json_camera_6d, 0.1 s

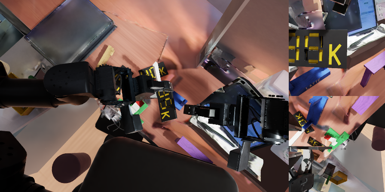R 141 39 602, -64 -6 76, -76 -7 -64, 38. L 60 -17 669, 75 6 66, -65 30 70, 62. Camera 853, 0 -20 -98
{"right": {"position": [0.141, 0.039, 0.602], "rotation": [-0.097, 0.995, 0.001, -0.761, -0.073, -0.645], "gripper": 0.038}, "left": {"position": [0.060, -0.017, 0.669], "rotation": [0.157, 0.953, -0.257, -0.648, 0.296, 0.702], "gripper": 0.062}}

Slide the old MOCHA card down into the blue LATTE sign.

{"right": {"position": [0.141, 0.038, 0.602], "rotation": [-0.097, 0.995, 0.001, -0.761, -0.074, -0.645], "gripper": 0.038}, "left": {"position": [0.085, -0.017, 0.667], "rotation": [0.106, 0.980, -0.170, -0.641, 0.198, 0.742], "gripper": 0.022}}
